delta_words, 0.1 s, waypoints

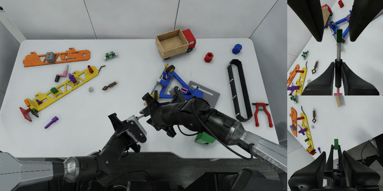R -1 633 204, -51 82 24, 55 53 -65, 31. L -48 691 206, 31 60 74, 55 52 -65, 14. Camera 847, -2 92 40, 100 2 0

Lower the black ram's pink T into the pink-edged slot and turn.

R left 10 down 24 away 6 ccw 1 close 1 L down 1 near 1 tipaway 0 close 14
